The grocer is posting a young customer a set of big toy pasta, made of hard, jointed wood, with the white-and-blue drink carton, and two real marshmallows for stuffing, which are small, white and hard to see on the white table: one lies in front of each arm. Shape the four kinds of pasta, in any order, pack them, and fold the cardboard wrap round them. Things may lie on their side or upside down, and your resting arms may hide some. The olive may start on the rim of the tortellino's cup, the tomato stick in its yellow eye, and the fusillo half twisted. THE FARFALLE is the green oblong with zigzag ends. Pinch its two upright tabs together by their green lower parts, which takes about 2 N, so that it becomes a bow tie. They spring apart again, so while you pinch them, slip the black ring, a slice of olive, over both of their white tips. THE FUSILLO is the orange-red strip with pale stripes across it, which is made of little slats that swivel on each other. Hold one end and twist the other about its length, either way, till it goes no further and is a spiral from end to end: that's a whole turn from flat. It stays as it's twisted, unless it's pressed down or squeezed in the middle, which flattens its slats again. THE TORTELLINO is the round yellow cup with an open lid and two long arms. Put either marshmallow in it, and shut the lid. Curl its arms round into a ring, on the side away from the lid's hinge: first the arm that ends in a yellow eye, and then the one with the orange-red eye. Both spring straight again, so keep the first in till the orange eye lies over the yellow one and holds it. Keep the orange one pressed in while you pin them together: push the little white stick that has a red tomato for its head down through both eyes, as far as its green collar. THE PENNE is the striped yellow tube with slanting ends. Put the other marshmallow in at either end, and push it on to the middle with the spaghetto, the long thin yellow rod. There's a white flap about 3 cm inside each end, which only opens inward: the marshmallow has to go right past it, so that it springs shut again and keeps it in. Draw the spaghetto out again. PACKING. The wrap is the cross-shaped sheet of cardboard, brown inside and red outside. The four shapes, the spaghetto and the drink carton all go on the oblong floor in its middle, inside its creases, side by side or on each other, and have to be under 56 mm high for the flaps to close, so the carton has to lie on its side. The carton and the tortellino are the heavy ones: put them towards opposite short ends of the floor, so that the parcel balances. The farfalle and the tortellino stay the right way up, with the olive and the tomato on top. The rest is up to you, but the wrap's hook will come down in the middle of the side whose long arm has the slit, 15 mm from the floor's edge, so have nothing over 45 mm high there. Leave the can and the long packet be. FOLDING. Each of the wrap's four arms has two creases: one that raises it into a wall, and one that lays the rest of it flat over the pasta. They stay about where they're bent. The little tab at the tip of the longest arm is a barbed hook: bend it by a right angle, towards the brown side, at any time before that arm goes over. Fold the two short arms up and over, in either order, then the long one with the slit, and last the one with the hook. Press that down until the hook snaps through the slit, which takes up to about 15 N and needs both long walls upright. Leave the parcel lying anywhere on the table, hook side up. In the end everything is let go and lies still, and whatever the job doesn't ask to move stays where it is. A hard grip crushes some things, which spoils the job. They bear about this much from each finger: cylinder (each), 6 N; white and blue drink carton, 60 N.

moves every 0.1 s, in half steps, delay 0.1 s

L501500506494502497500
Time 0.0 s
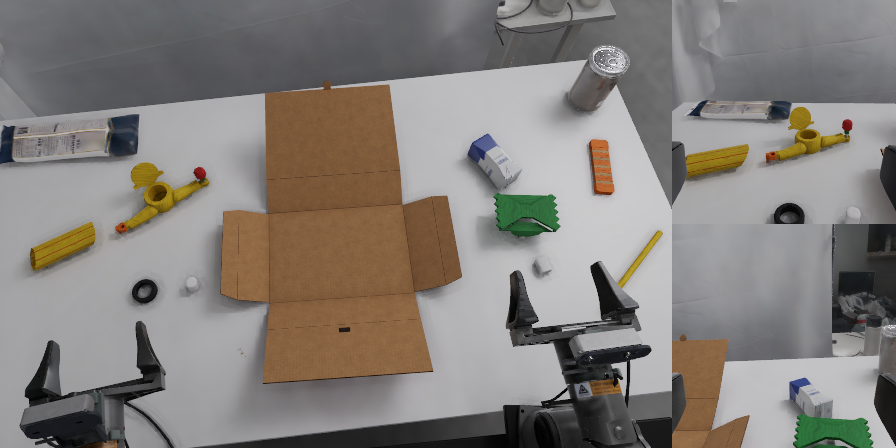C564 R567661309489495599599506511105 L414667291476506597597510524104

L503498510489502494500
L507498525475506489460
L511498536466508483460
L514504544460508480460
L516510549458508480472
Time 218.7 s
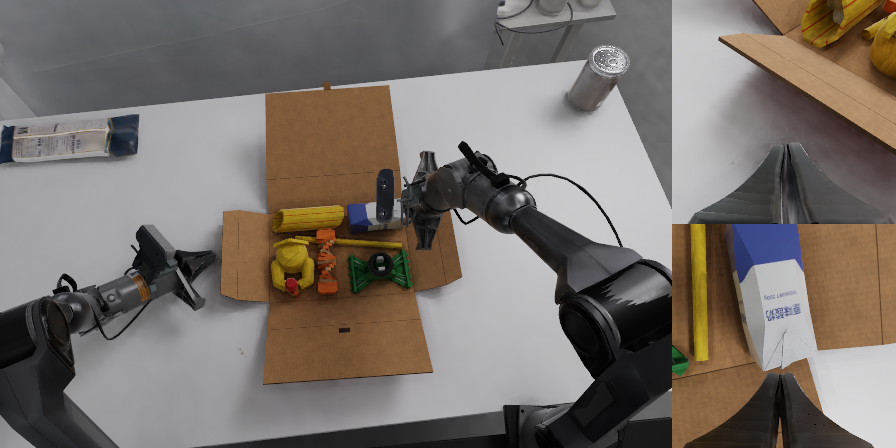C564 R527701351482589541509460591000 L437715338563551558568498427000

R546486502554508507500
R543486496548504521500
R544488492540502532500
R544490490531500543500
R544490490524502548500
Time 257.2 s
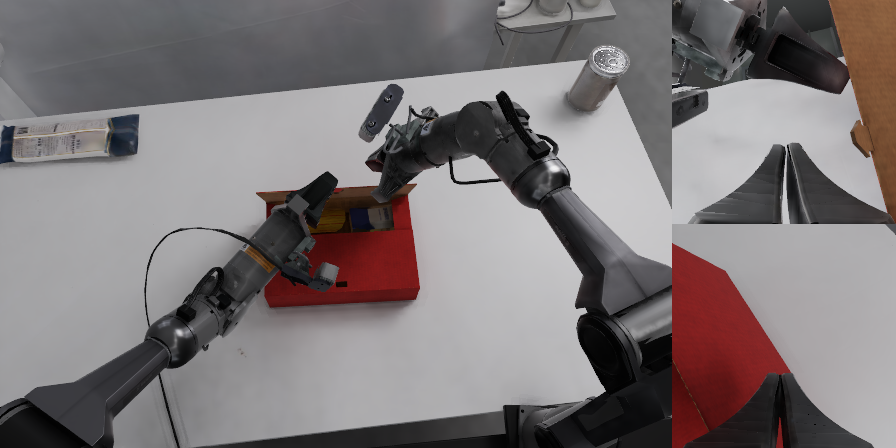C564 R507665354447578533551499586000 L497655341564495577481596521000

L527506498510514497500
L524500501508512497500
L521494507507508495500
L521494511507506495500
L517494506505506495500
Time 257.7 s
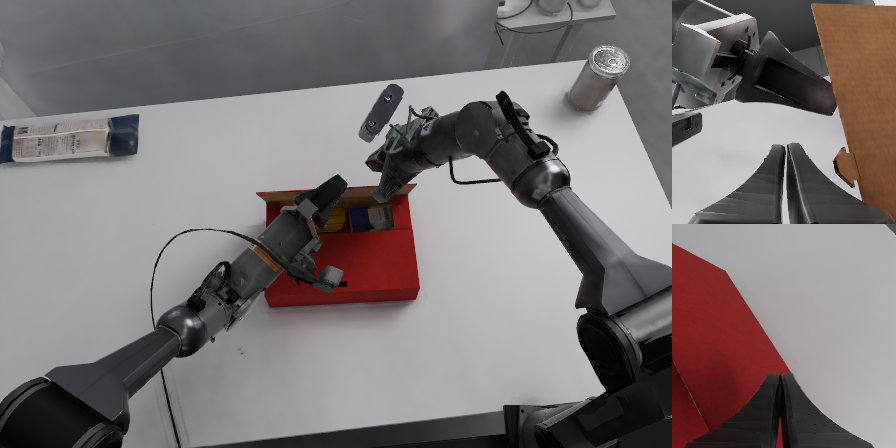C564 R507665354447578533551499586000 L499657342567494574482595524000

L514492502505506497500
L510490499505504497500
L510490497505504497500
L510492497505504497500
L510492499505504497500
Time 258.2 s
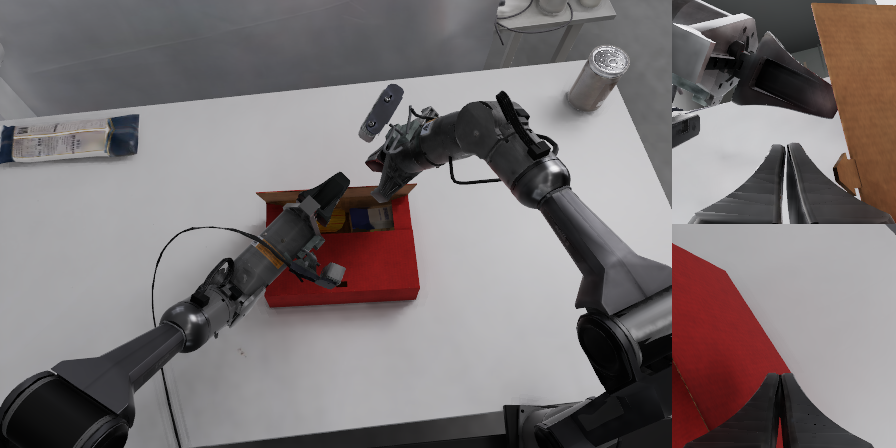C564 R507665354447578533551499586000 L500657343567493574482595525000

L508494499503504496500
L506496499
L505498497
hold
hold
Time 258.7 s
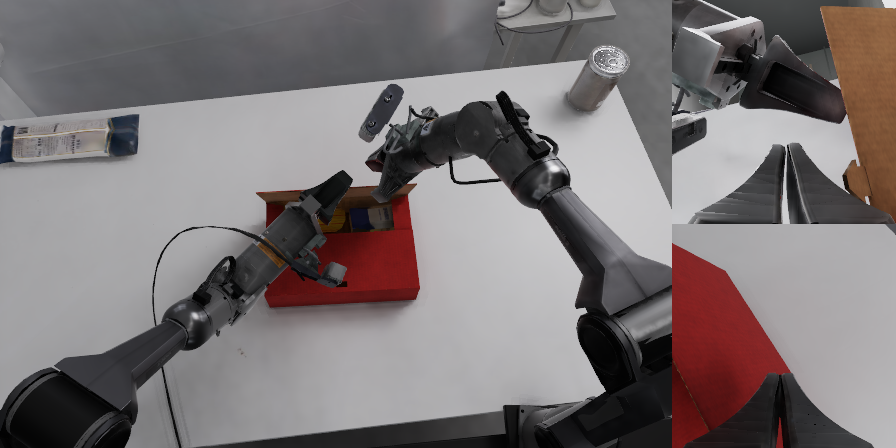C564 R507665354447578533551499586000 L501656343568491573484595526000

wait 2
L500504502
L499510506
L499516508
L501520510
L499522508502500500500
L497520506
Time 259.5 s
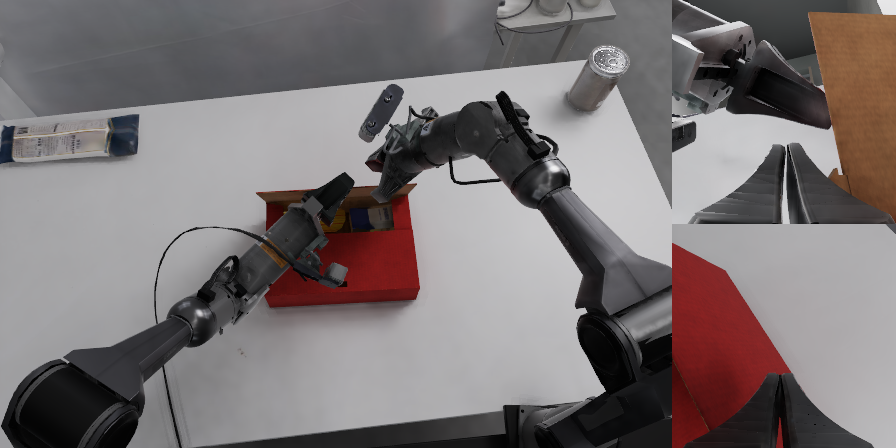C564 R507665354447578532551499586000 L501660344568492572485596525000

L495518503
L496520501
L495526503
L493530505
L493530507
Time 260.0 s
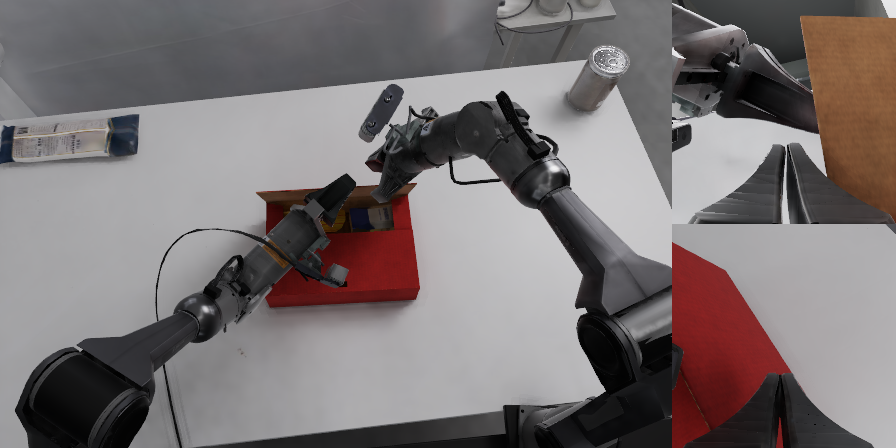C564 R507665354447578532551499586000 L502661344569489572486595528000

L491526507
L492522503
L494516501
L494512499
L494510497
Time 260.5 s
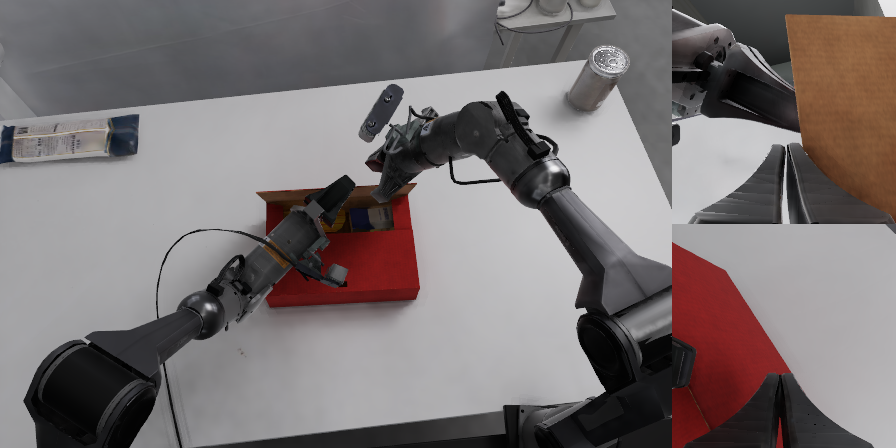C564 R507665354447578533551499586000 L502663345569489572486595528000

L495498491
L496484485
L494480485
L494480485
L495492489
L497502494
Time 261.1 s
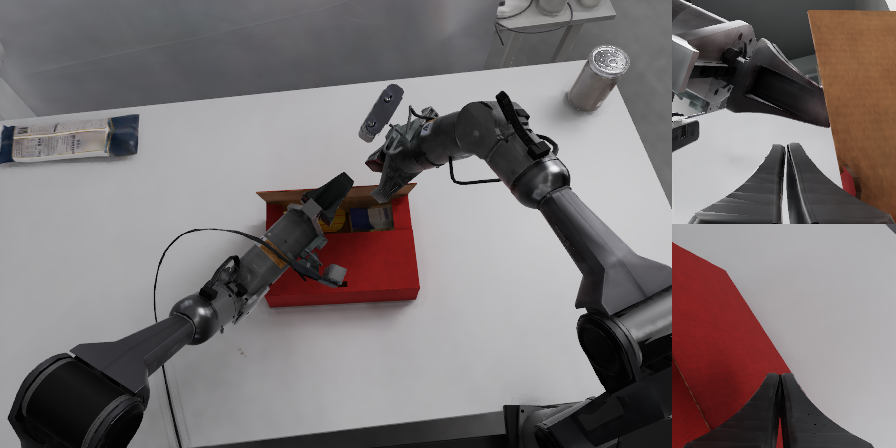C564 R507665354447578533551499586000 L501658343568489572485595529000

L497508495
L497508495
L497508495
L497508495
L498506498
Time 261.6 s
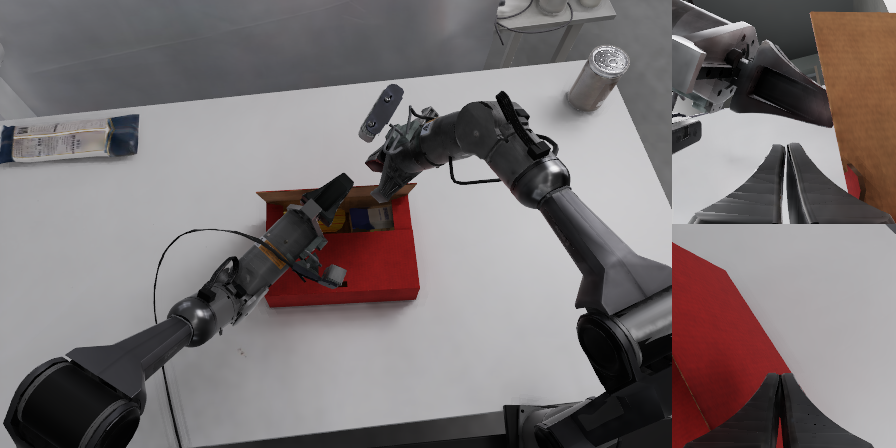C564 R507665354447578533551499586000 L501659343568490572484595528000

L498504500
hold
hold
hold
hold
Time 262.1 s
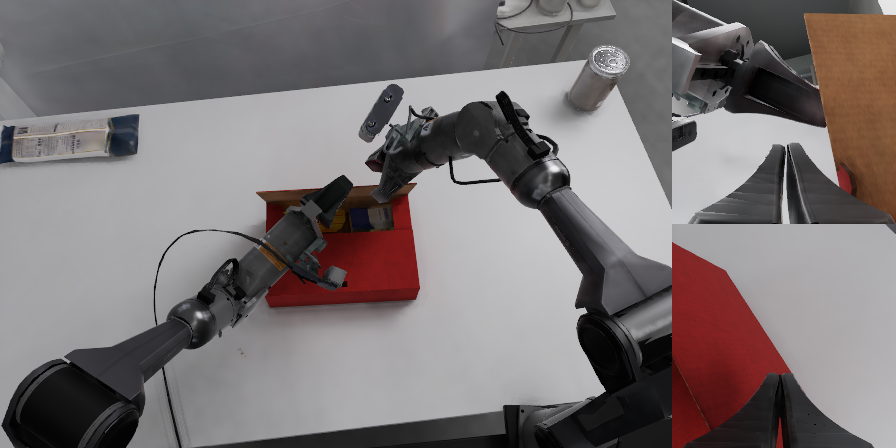C564 R507665354447578533551499586000 L501659343568491573484595527000

L502504502505500505500
L501510504509500507500
L503516508513498510500
L503520510515498510500
L503520510513500510500
L501516510509500505500
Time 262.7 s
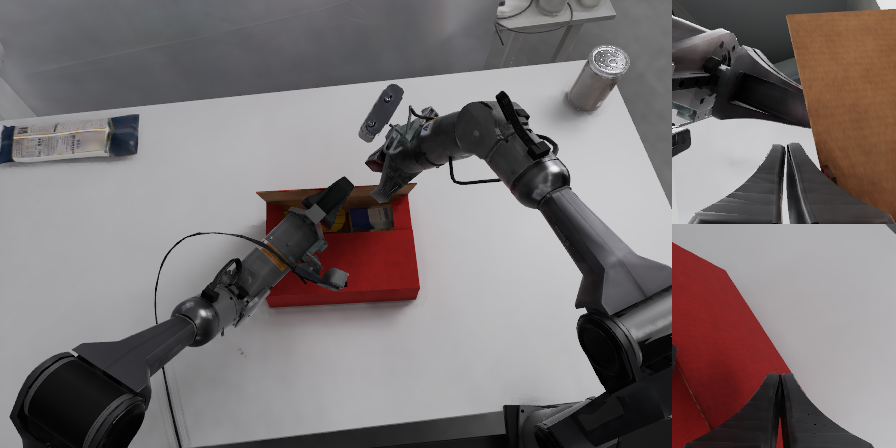C564 R507665354447578533551499586000 L501663343568491573478592532000

L501514510508500503500
L501512508506500501500
L501508510
L499508510
L499508510
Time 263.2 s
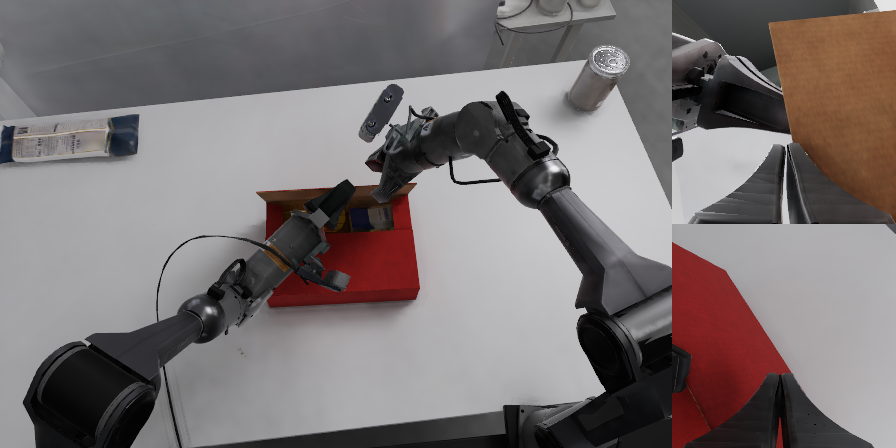C564 R507665354447578533551499586000 L502664344569490572478591534000

L499508510
L499508510
L499508510
L497508510
L497508508
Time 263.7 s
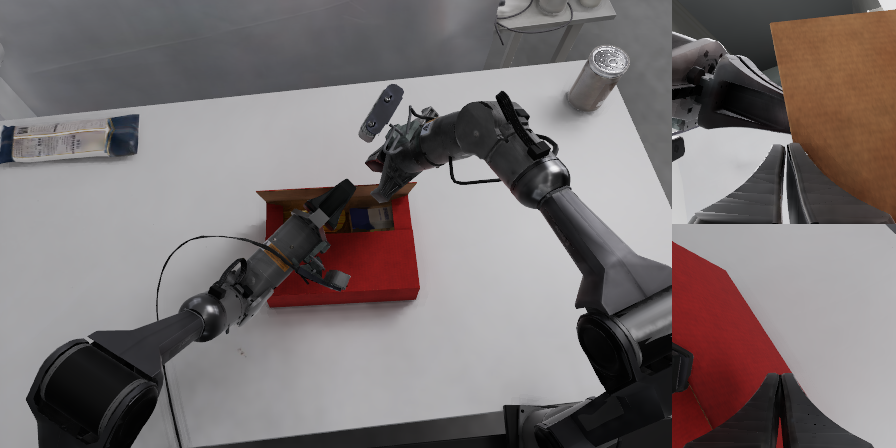C564 R507665354447578533551499586000 L502664344569488572479591535000

L497508506
L497508504
L498508502
L498508502
L498508502
L498508502
L498508502
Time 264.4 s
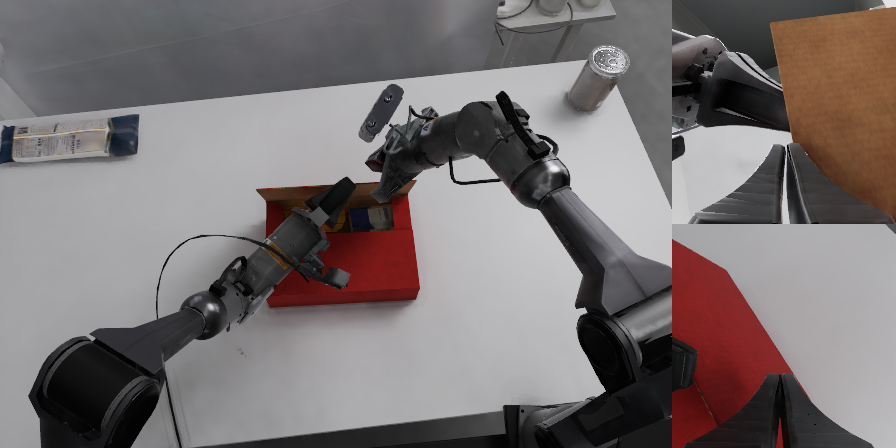C564 R507665354447578533551499586000 L502664345569488572479591536000

L498506502
L500506502
L500506502
L500506500
L500506500
L498506500
L500506500
L500506500
L500504500
L500506500
L500504500
hold
L499492494
L498482486
L481478465492500501500
L461472444484500498500
L468470451488500496500
L465462447491502491500
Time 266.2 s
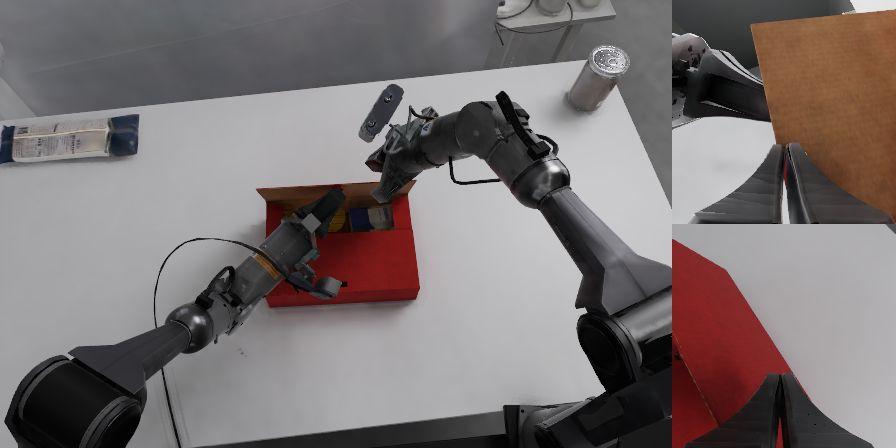C564 R507665354447578533551499586000 L495668339566502575473594522000

L461462442491502489500
L451466433487502488500
L467464447495504489500
L467468447495504489500
L463474445493504489500
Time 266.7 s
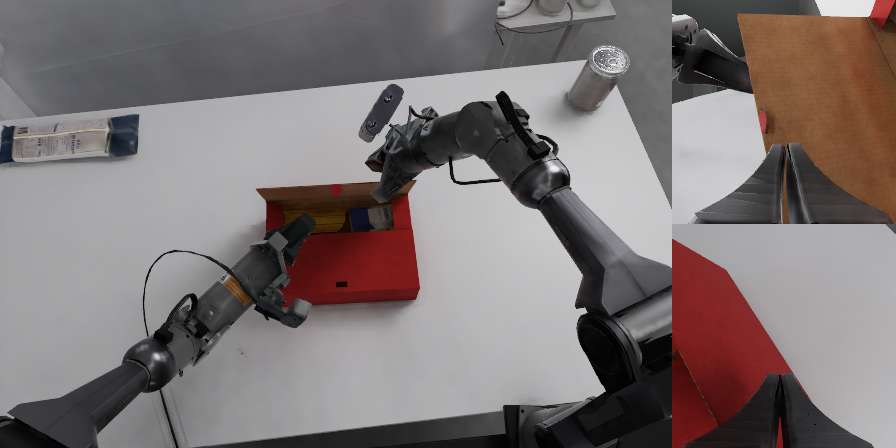C564 R507665354447578533551499586000 L485670331564510576474596509000

L454482435489504488500
L471476450493506489500
L473482450493506491500
L469488447493504491500
L460496440489504490500
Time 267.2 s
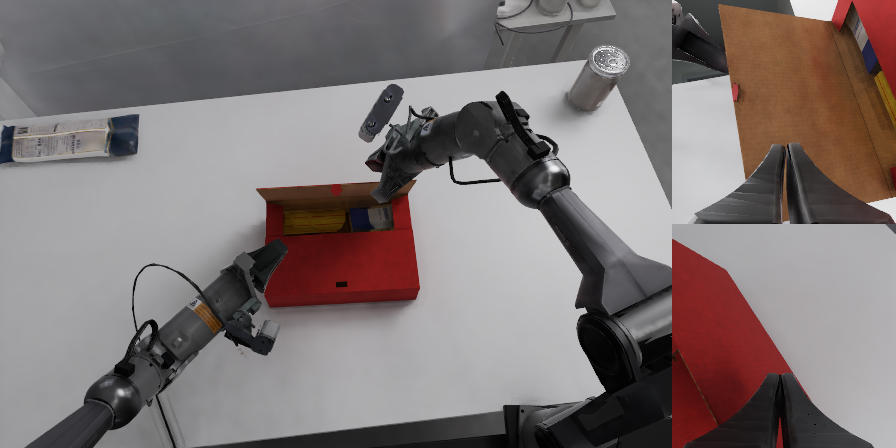C564 R507665354447578533551499586000 L474674321562520576476597494000

L476488452495506491500
L480490455495508491500
L482492457497506492500
L482492455497506492500
L490488458499510492500
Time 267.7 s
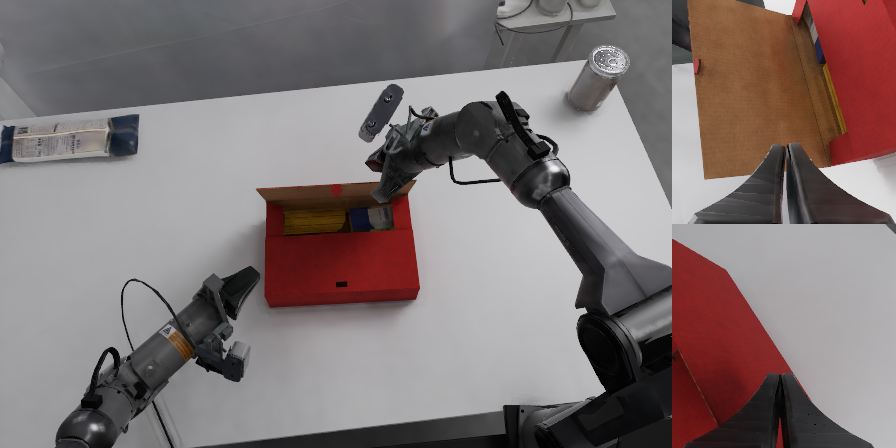C564 R507665354447578533551499586000 L463681313558530575478595480000

L497482463501512492500
L508476473505512493500
L513476476507512493500
L513476478507510493500
L511476477507510493500
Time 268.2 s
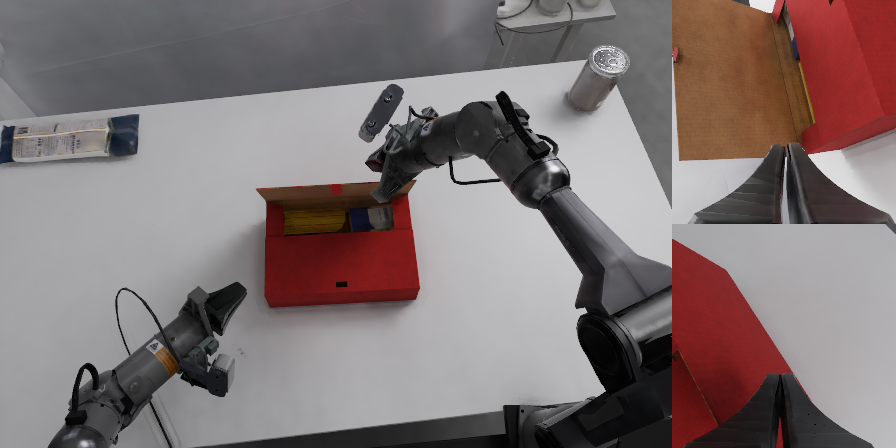C564 R507665354447578533551499586000 L460683310558533574478594475000

L513476478507512493500
L513476478507512493500
L515476478507512493500
L517476480507512493500
L518474484509512493500
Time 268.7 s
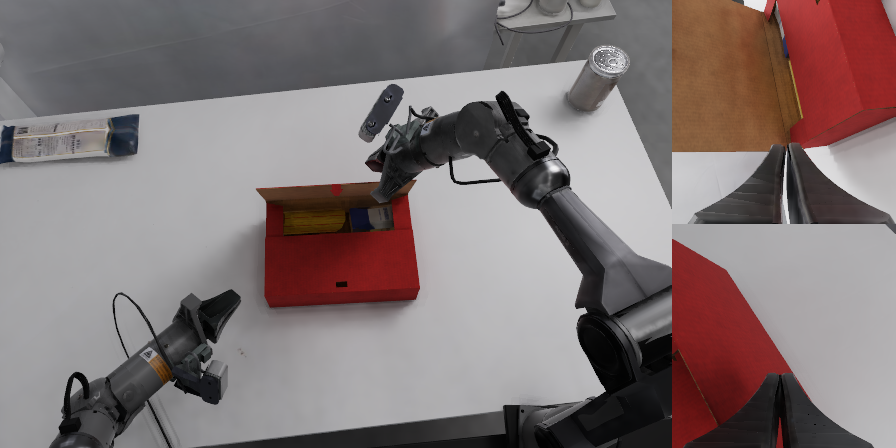C564 R507665354447578533551499586000 L458684307558535574479594472000

L522470487509512493500
L524468489511512493500
L524470489511512495500
L521470491511512495500
L517474492509510495500
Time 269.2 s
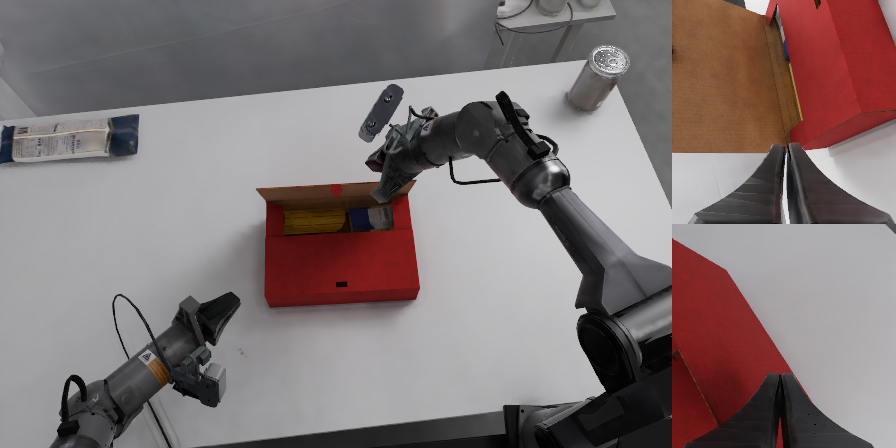C564 R507665354447578533551499586000 L459683306560533573480595474000

L513482496506506497500
L506488499
L500492502
L499494504
L499496504
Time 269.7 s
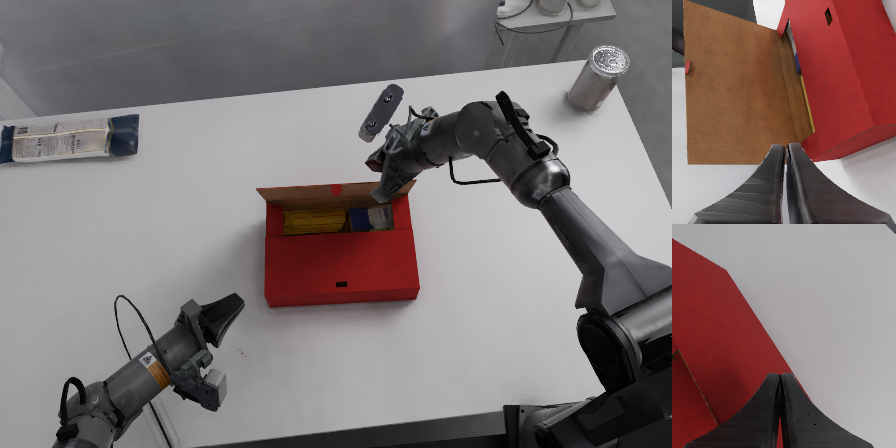C564 R507665354447578533551499586000 L460681305563530572481595477000

hold
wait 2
R494504501498500498500
R486508500
R471518502495500493500
R461520505495500489500
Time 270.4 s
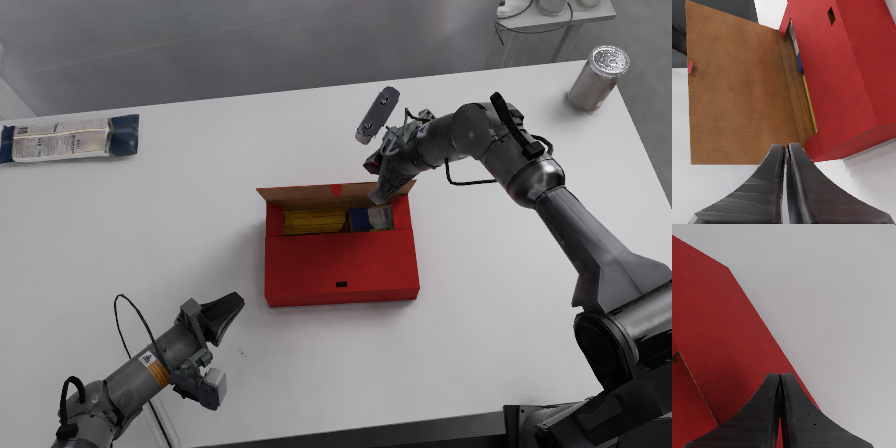C564 R504668354448580531551500586000 L460681305563530572481595478000

R460524499494500487500
R463528489494500487500
R475526464493500489500
R483524447493500491500
R487530430493500491500
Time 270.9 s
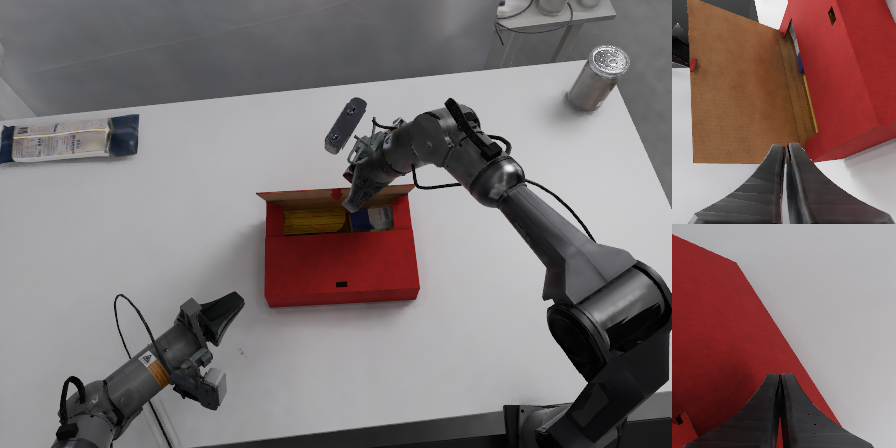C564 R498673350454584528550499586000 L460681306563530572481596478000

R490530422493500491500
R488532422495500491500
R488534424493500489500
R487540430493502489500
R489544434493502489500
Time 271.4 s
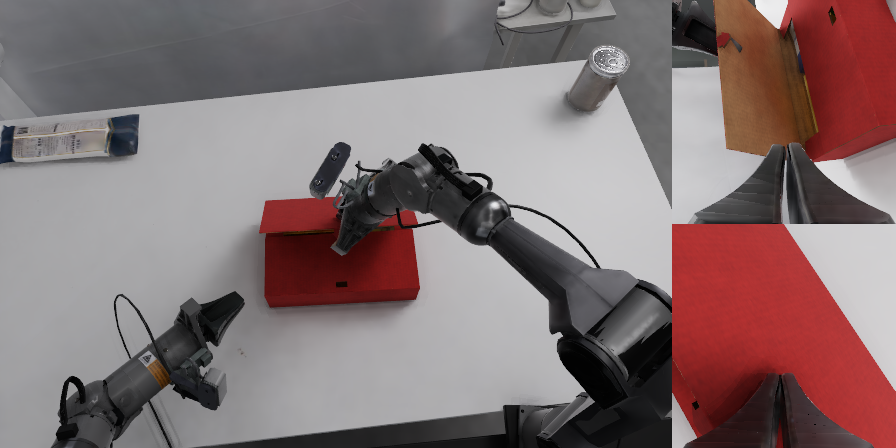C564 R495681336460588525550499586000 L460681306563530572481596478000

R494550439493500489500
R499552445493500491500
R503540460493500493500
R505534466495500493500
R506532473495500493500
